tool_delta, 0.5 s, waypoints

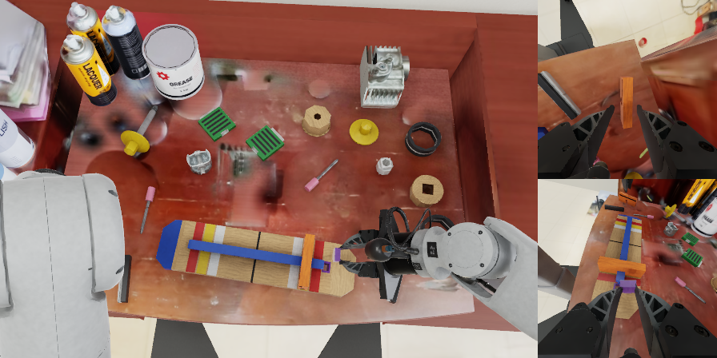R 133 885 210, -68 72 15, 5 -15 99, 23. L -368 908 240, -20 98 10, -87 -22 44, 41. Camera 972, 0 93 38, 100 0 0

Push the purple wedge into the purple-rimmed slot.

R499485515505505521477 L501500500500501500501
